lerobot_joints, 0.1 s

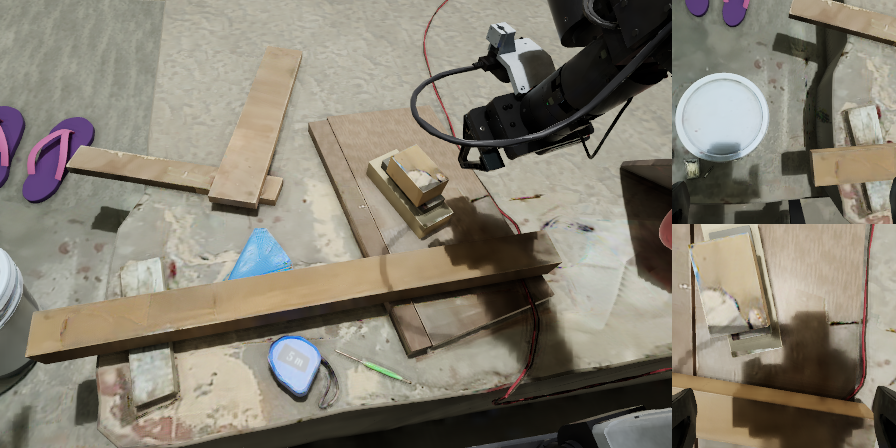R joints 5 90 86 -66 -2 -9, 349 -275 206, 33 7 -94, 24 -97 1, 85. L joints 13 76 98 -84 7 11, 270 351 316, 46 -1 -89, 0 -100 2, 98. Camera 54 -4 559, 50 -14 -85, -14 -99 8
{"right_j1.pos": 5.0, "right_j2.pos": 90.5, "right_j3.pos": 86.0, "right_j4.pos": -66.2, "right_j5.pos": -2.2, "right_j6.pos": -8.7, "right_grip.pos": 86, "left_j1.pos": 12.6, "left_j2.pos": 76.3, "left_j3.pos": 97.6, "left_j4.pos": -84.5, "left_j5.pos": 6.6, "left_j6.pos": 10.7, "left_grip.pos": 100}

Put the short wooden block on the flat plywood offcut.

{"right_j1.pos": -1.5, "right_j2.pos": 78.0, "right_j3.pos": 77.8, "right_j4.pos": -64.6, "right_j5.pos": -4.0, "right_j6.pos": -8.0, "right_grip.pos": 87, "left_j1.pos": 12.6, "left_j2.pos": 76.3, "left_j3.pos": 97.6, "left_j4.pos": -84.5, "left_j5.pos": 6.6, "left_j6.pos": 10.7, "left_grip.pos": 100}
